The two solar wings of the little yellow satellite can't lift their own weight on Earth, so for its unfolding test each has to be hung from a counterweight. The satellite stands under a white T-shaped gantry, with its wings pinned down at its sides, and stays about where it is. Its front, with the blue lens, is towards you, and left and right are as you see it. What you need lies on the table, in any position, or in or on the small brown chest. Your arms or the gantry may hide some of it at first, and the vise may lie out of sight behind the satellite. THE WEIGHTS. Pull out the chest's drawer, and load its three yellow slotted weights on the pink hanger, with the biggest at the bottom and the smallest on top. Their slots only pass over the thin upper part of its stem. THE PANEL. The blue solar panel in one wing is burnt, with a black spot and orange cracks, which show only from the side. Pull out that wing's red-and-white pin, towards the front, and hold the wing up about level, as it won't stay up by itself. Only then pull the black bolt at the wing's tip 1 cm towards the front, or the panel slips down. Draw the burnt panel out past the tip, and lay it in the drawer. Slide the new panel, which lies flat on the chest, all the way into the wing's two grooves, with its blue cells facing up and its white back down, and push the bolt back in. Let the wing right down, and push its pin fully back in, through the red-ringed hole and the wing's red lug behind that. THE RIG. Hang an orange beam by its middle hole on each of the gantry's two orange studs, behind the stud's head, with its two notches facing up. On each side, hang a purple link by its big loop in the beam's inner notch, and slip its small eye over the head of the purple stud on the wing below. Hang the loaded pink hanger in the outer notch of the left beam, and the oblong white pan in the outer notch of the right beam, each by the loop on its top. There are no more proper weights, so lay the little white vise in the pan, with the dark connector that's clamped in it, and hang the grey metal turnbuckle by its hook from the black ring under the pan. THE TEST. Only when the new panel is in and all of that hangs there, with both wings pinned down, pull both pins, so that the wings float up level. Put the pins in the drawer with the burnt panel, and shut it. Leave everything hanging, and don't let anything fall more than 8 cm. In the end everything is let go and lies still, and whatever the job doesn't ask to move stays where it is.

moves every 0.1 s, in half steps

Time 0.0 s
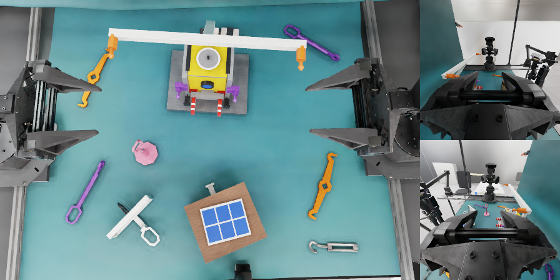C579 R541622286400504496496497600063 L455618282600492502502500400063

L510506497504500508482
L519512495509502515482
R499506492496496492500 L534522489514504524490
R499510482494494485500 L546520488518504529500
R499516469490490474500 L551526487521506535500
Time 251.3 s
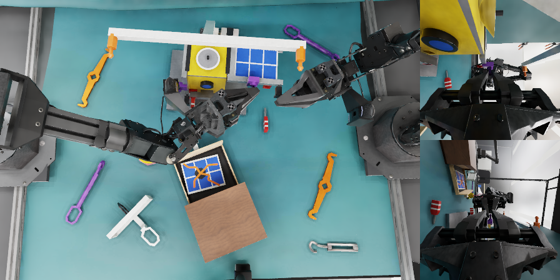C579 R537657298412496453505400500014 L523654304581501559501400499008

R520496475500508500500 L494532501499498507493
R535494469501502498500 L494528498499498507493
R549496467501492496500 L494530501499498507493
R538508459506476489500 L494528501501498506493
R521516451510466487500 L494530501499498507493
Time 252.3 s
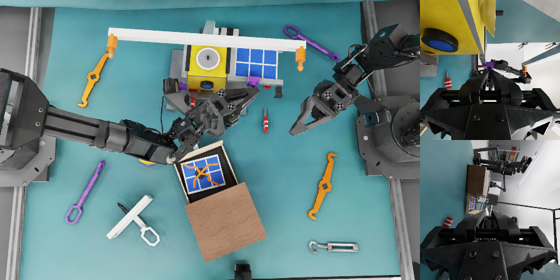C579 R545660283432514428496401485014 L523654304581501559501400499008

R519526457523458487500 L494530501499498507493
R521526461524460489500 L494528501501500506493
R523526462524460489500 L494530501499498507493
R523526467525460491500 L494530501499498507493
R525526469525460491500 L494530501499498507493
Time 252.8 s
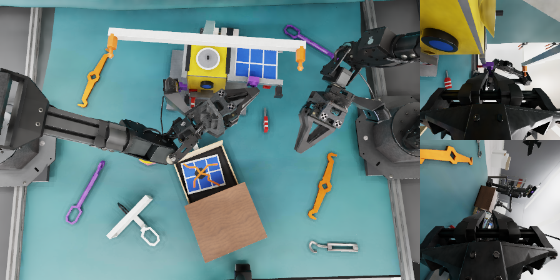C579 R549666275457532416496406466014 L523654304581501559501400499008

R525526471526460493500 L494530501499500507493
R526526474528458494500 L494530501499500507493
R526524477528460494500 L494528501499498507493
R525524481528460497500 L493532499499498507493
R525524484528460497500 L494528501
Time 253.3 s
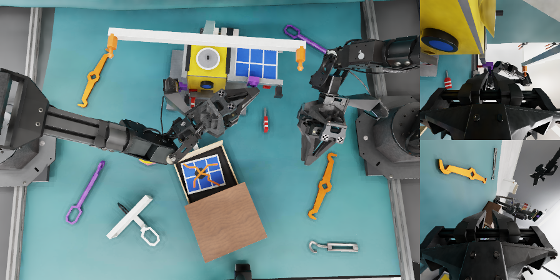C579 R555671270486552416505415447014 L523654304581501559501400499008

R524524486528460497500 L494530501499498507493
R524522489530462498500 L496526502499498520493
R523520490528462500500 L499522502500498536493
R521520493530460501500 L498526503498498544493
R521520496530460501500 L498530503497498546493
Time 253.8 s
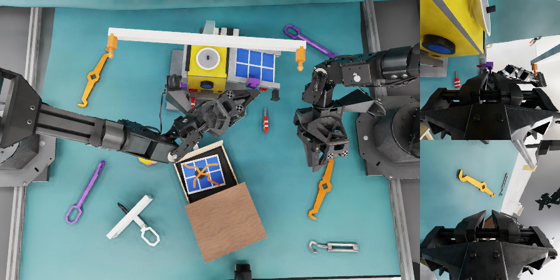C579 R560676268510569428521428434014 L523657304579516559522402497008

R518516497529460502500 L496528502498498544493
R517516498529460502500 L495526503498498544493
R514514501529460502500 L493526502498496544493
R513514503529460505500 L493526502496496543493
R511512506529460505500 L492534501495496545493
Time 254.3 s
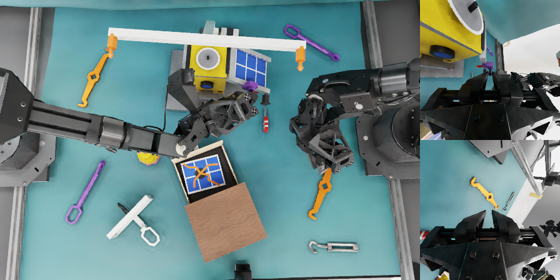C579 R564679268527582449542443430014 L523662304569541559554416495008

R509510505528460507500 L492540501497496546493
R507508508528460507500 L490538503497496546493
R504506508529460508500 L489536501497496546493
R501504508528460510500 L488534503498496544493
R497504508528460510500 L488534503498496544493
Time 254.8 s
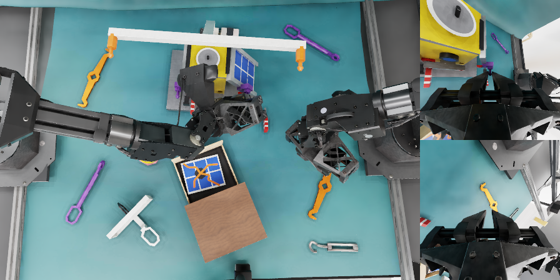C579 R566681269534590473561457434014 L521665304553560560578437494008

R495502509528460510500 L486532504500494546493
R494502511528458510500 L485532506500494546493
R494500511528458510500 L483530505500494546493
R491500511528460510500 L483530505500496546493
R490500510528460510500 L482526503500496546493
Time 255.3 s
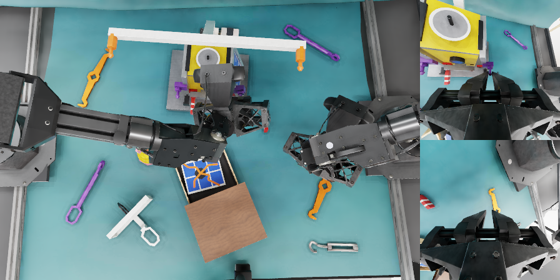C579 R565681271532595504582475449014 L518669305527574562596471493008

R488500508528458510500 L483524505500496546493
R488500508528460510500 L482524503500496546493
R488498508528462510500 L482520503499496543493
R492500507522472505500 L489520504500496528493
R491498505522472505500 L495516503499496514493
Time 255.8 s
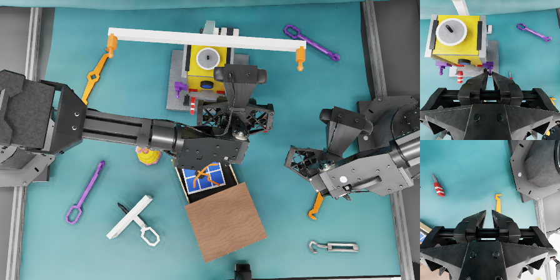C579 R564680273522594528594488467014 L515671305505577563600499494008

R487496507525468507500 L498516503499498507493
R485496506528462510500 L499516502
R485496506528462510500 L498516503
R488496506524468509500 L498514503
R492498507522472507500 L498516503
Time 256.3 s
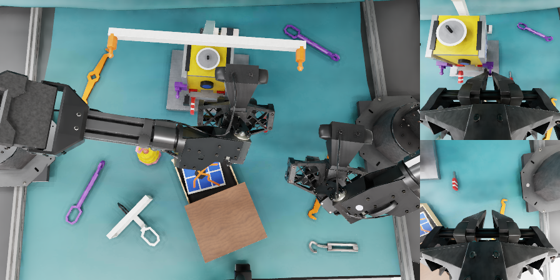C579 R561679273507589546599499487014 L515671305504577563600500494008

R497500508516482502500 L499514504
R499504507511490499500 L498516503
R501504508507494498500 L499514504
R501504508504494498500 L499516504
R501504506504496498500 L499514502
R501504506504496498500 L499516504
R501504508504496498500 L499516504
R501504508505496497500 L499516504
R501504508504496498500 L498514503
R501504506504496498500 L498516503
R501504506504496498500 L498516503
R501504506504496498500 L498516503
R501504506504496498500 L499516504
R501504508504496498500 L498516503
R501504508504496498500 L499516504
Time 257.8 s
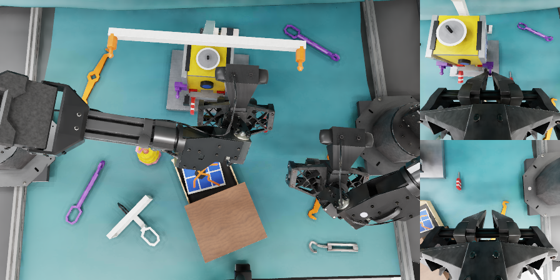C579 R560679273504587549600500492014 L515671305504577563600500494008

R502504507504496498500 L499516502
R501502506504496498500 L498516503
R501504506504496498500 L498516503
R501502506 L498516503
R501502506 L496514505
R501504506 L499514504
R502504504 L499514504
R502504504 L499516504
R501502506 L496516505
R502502504 L499516504
R502502504504496498512 L498506503499498502519
R501504506504496498512 L496502505499496502519
R502504504504496498507 L497486488498498499514
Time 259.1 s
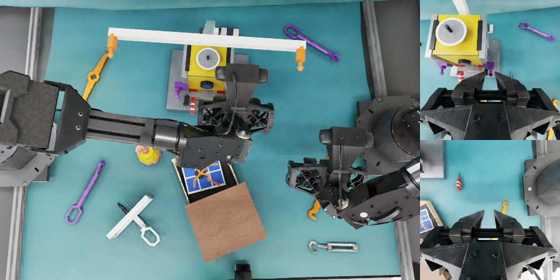C579 R560679273504587550600500492024 L514671305502578563600501495024

R501502506 L501468467
L502456456
R502502504 L504444450499504494500
R502502504 L505450461504514495500
R502502504 L507452475508520496500
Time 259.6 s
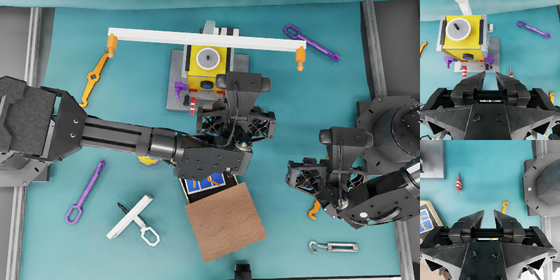C579 R560679273504586550600500492025 L514666299503577564600502492025

R502502504 L507462488513530500500
R502502504 L505474497516538502500
R502502504 L507474498518542504500
R500504503 L506476499518544504500
R502502504 L505476497519544505500
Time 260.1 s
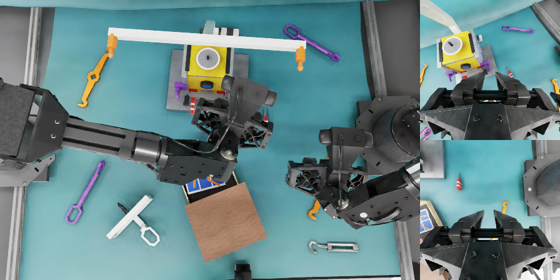C579 R560679273504586550600500492025 L516663300517570569595509468025

R502502504 L505476497519544505500
L504478495518542507500
R500502503 L502480494518542507500
R500502503 L501480493519542508500
R500502503 L501480493519542508500
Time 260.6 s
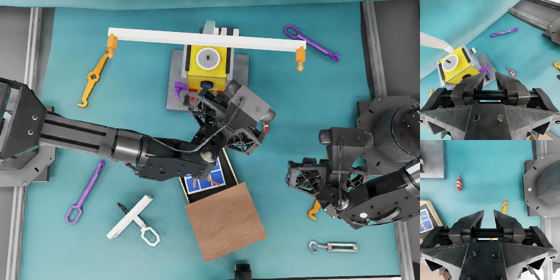C579 R560679273504586551600500492025 L516662301534562570579521443025

R500502503 L501482493519542508500
R500502503 L497482498519542508500
L496482499519540508500
L494484498518540509500
L493486499520538511500
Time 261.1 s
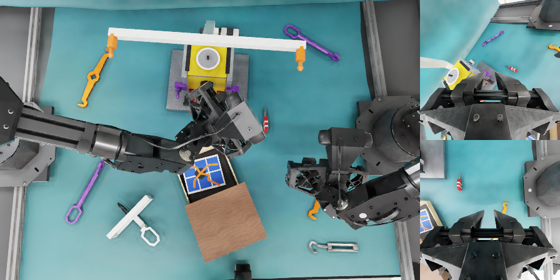C579 R560679274504586551600500493025 L516660300551555566556537426025

L490486503520538511500
L488488498520538511500
L487490497520538511500
L485490496520538511500
L484492498518538512500
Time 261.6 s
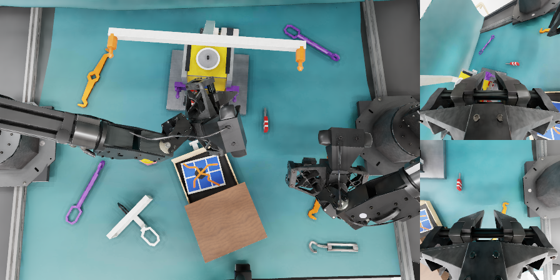C579 R560679274504586551600500493025 L514659300565551556525555421025

R479500517 L480494499518538512500
R462500529 L480494499517534511500
R460500527499504502500 L484498498512524507500
R457496525499506504500 L487498497509516505500
R458494520 L487498497506514505500
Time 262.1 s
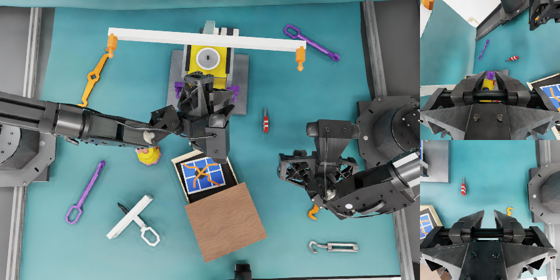C579 R556680279505585553600498494025 L512658300573549548505566425025

R459494519 L487498497505512504500
R464494517 L487498500503508502500
R469496514 L488500498503506502500
R470496512498502503500 L491502498503506502500
R471494510 L491502498500506503500
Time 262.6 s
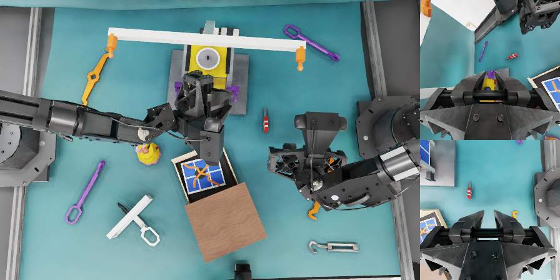C579 R551680282505585553600497494025 L511658299575549545498569428025

R473494512 L490500500500504503500
R474494510 L488500498502504501500
R475494509499502504500 L488502498
R479494504 L493500499
R485494503 L493500499
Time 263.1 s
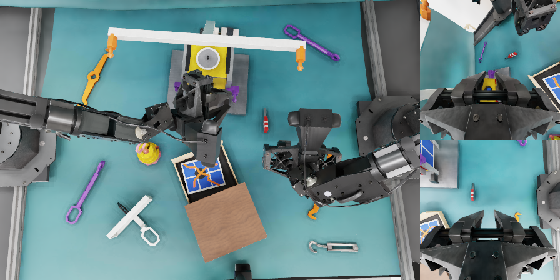C579 R549680284505585553600497495025 L510658299575549544494571430025

R486494502 L493498499
R486492502 L493502499
R487492500 L493500499
R487494500 L493500499
R487494500 L494500498
R489494501 L494502498
R487494500 L494500498
R489494501 L493500499
R489492501 L493502499
R489494501 L493502499
R488494503 L493500499
R487494500 L493502499
R487494500 L493502499
R487494500 L493502499
R489494501 L493502499
R487492500 L496500499
R490494503
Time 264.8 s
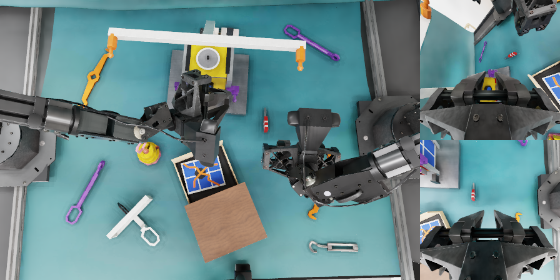C579 R548680284505585553600498495025 L509658299575549544495570429025

R490494500
R492496501
R492496501
R492496501
R492496501
R492494501
R492494501
R469494519 L493504499505512504500
R446494539500500503500 L486504499511522509500
R442496544 L484500500513522510500
R445496543499500504500 L480502499518528512500
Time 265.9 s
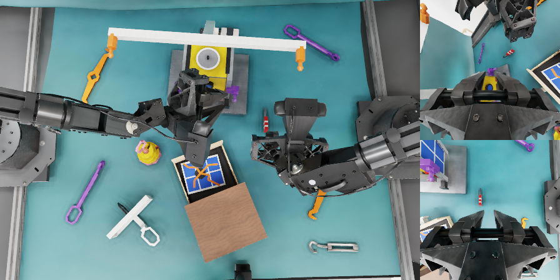C579 R541680289505585553600498495025 L507658299578550538485573434025

R444494542 L476502499521532512500
R459494529 L469506501524536514500
R475494516 L468506502525536517500
R488496503 L462508503525536517500
R490494500 L460510502523536516500
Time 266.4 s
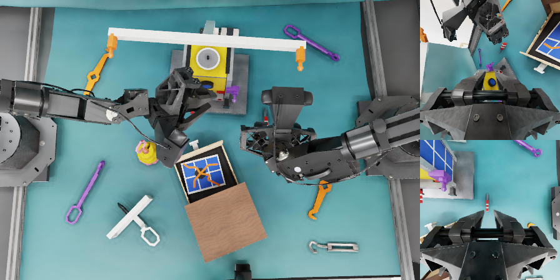C579 R537680294504585553600498495025 L500659299581553526462580455025

R492494501 L458514502523536519500
R490494500 L455516502523536519500
R492494501 L452518503523534519500
R492494501 L449520503523534519500
R492494501 L445522505524534521500
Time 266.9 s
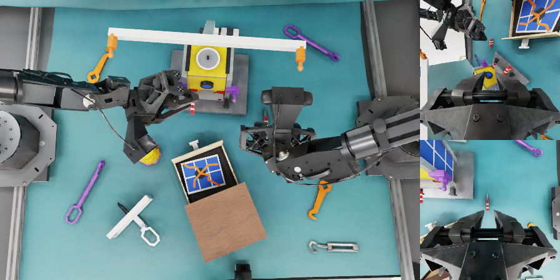C579 R537680294504585553600498496025 L489661300579560514443580483025

R490494500 L442524505523536523500
R492494501 L438528507521534525500
R492494501 L437530509519532525500
R493496499 L434532512520530526500
R493496502 L430532514522532527500
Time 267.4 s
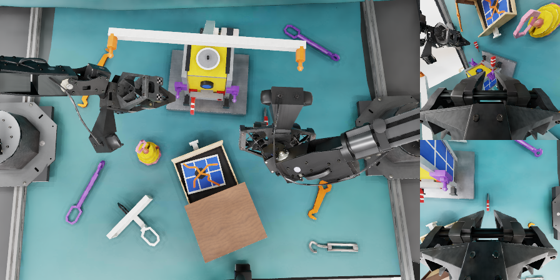C579 R536680293504585553600498496025 L476664302571570507429570513025

R494496501 L428532517522530530500
R493496502 L426532523521528532500
R494496501 L425532527519526533500
R494496501 L421534532518524535500
R496496502 L443526524512516527500
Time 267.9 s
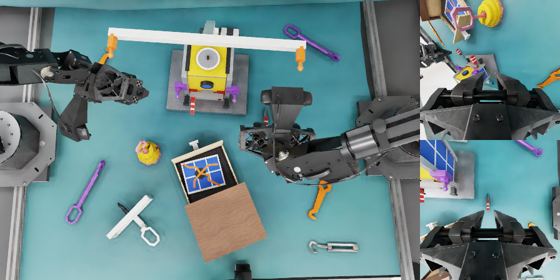C579 R536680293504585553600498496025 L460668308556583507421550537025

R496496502 L445524528510512526500
R493496502 L437524534512512530500
R493496502 L439522535510510529500
R494496501 L439516541508508529500
R494496501 L438514545508504529500
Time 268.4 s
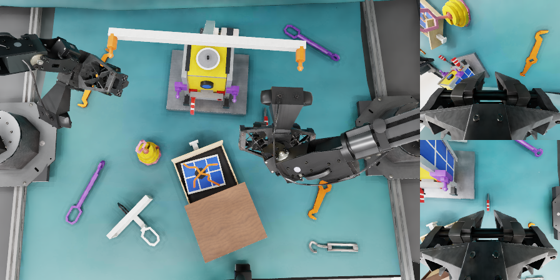C579 R536680293504585553600498496025 L449670314542590511417533545025

R494496501 L435510553508502532500
R496496502 L440502557508498529500
R494496501 L445502553506496528500
R494496501 L454502548505496522500
R494496501 L463502540503498518500
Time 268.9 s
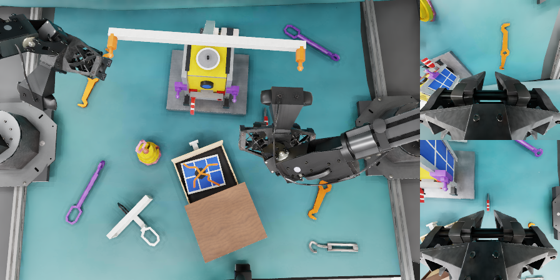C579 R536680293504585553600498496025 L434671326521596518411512544025

R494496501 L478504528500498513500
R496496502 L484504523498500512500
R496496502 L487504520498500512500
R496496502 L487504520500500510500
R496496502 L488506518500500510500
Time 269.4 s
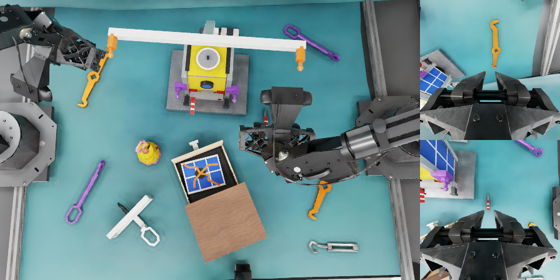C579 R536680293503585553600499496025 L430670329516597520409506542025

R496496502 L488506516498500509500
R496496502 L489504517498498509500
R496496502 L489506517498498509500
R496496502 L493506515499500507500
R496496502 L498506512
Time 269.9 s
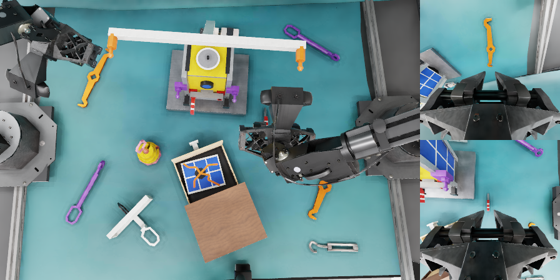C579 R536680293503585553600499496025 L427670332511597521408502540025

R496496502 L501506506
R496496502 L502506507
L503506505
R496496502 L503506505
R496496502 L503506505
R498496503 L503506505
R496496502 L503506505
R497498500 L503506505
R497498500 L503506505
L503506505
L503504502
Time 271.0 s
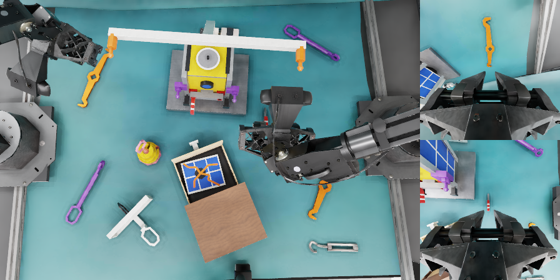C579 R536680294503585553600499495025 L427670333510597521408501540025

L503502502
hold
L502502501
hold
L503502502
L503502502
L503502500
L502502501
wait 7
